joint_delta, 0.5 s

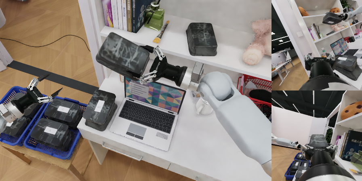R joints 7 55 -45 81 66 8 -39, 573 100 461, 14 99 4, 96 -15 23, 101. L joints 86 -38 -46 -78 -37 -31 40, 538 443 247, 86 -51 5, -45 -79 -42, 81. Camera 87 -55 1003, 55 16 -82, 27 -96 0

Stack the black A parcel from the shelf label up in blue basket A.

R495596498419474568468459 L422434525532456496564501
